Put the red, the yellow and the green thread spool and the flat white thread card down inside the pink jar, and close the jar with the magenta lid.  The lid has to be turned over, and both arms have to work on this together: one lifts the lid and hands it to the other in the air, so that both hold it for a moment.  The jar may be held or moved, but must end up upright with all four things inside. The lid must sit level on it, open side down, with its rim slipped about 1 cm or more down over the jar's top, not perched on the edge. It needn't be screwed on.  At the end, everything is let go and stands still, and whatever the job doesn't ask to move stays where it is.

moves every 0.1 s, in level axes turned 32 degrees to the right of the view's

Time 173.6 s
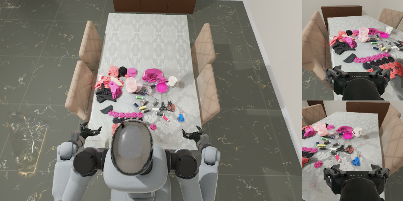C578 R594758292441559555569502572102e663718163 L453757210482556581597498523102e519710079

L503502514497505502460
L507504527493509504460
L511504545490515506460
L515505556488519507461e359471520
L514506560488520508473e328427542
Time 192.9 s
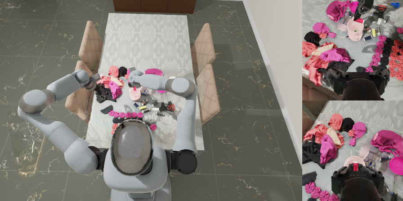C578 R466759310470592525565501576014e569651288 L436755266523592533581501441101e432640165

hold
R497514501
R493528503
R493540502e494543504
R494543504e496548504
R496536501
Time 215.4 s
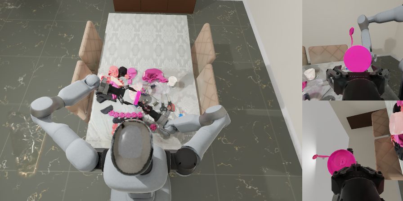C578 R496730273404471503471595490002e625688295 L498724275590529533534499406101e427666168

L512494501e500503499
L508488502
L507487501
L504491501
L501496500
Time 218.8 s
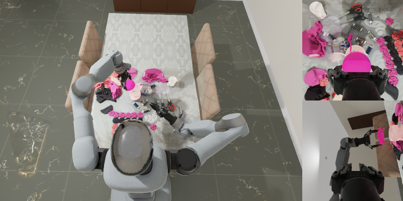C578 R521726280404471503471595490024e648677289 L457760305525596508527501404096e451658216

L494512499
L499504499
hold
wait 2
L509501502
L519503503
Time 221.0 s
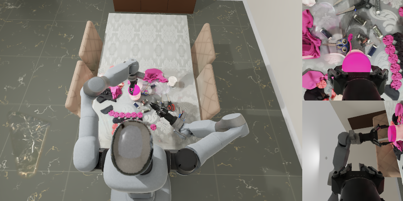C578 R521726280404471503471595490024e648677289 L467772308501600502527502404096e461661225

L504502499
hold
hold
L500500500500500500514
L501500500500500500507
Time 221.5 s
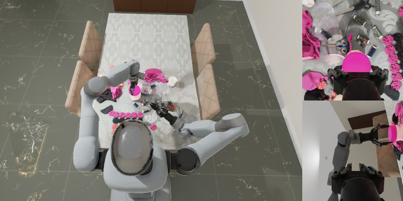C578 R521726280404471503471595490024e648677289 L468772308501600502527502404098e461661225

L501500500500500500505
hold
L500488500
L499475500
L497462490503496499500
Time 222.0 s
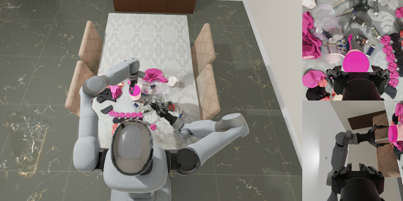C578 R521726280404471503471595490024e648677289 L468768307500600501527501404101e461658225

L497458478506492497500e462474459
L498466468507490495500e455480448
L504476465508490494500
L505484470505494496500
L505488478504496497500
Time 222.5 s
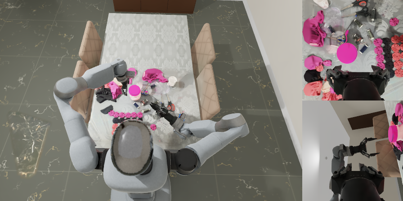C578 R521726280404471503471595490024e648677289 L464752292506599514545510411101e442649201

L505493490503498498500
L502497496e500492496
L503498501e504492503
L499498501
hold
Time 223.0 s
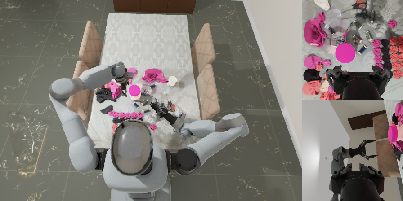C578 R521726280404471503471595490024e648677289 L465751290507599516546511412101e440647197

hold
hold
hold
hold
hold
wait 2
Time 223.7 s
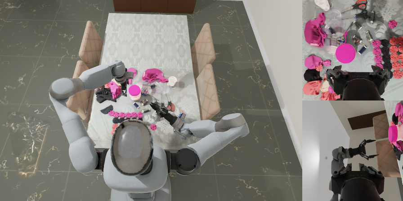C578 R521726280404471503471595490024e648677289 L465750290507598516546511412101e440647197

hold
hold
hold
hold
hold
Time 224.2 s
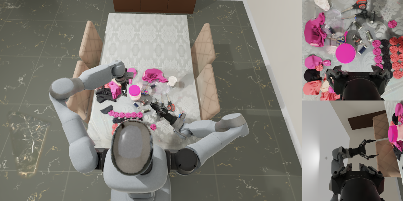C578 R521726280404471503471595490024e648677289 L465751290507599516546511412101e440647197

hold
hold
hold
hold
hold
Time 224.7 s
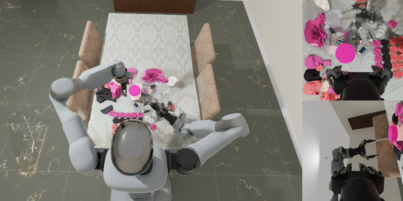C578 R521726280404471503471595490024e648677289 L465751290507599516546511412101e440647197

done
